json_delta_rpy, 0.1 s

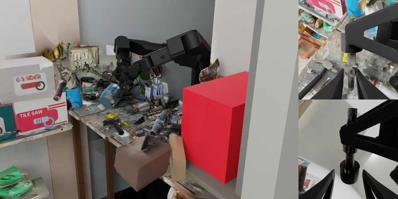R 581 1 244, 81 58 4, -37 47 80, 48. L 555 50 205, 37 -57 -73, -83 -55 1, 21. Camera 1367 1558 740, -52 -78 -34, -83 55 0

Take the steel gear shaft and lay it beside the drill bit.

{"right": {"position": {"x": -0.2, "y": 0.2, "z": 0.4}, "grip": 0.51}, "left": {"grip": 0.00}}
